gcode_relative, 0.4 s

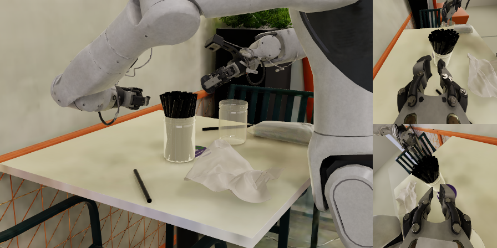R 430 -90 203, 43 82 -38, 76 -56 -34, 14. L 484 155 197, -1 -97 -24, -100 2 -4, 14. Camera -227 1085 447, 51 -82 -26, -85 -53 0

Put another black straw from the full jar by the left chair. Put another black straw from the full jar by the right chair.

T1 G91 G1 X2.0 Y5.7 Z-1.3 A0.4 B0.1 C1.0 S13.2
T2 G91 G1 X-5.1 Y-6.1 Z-1.1 A-0.3 B-2.7 C-2.2 S12.7
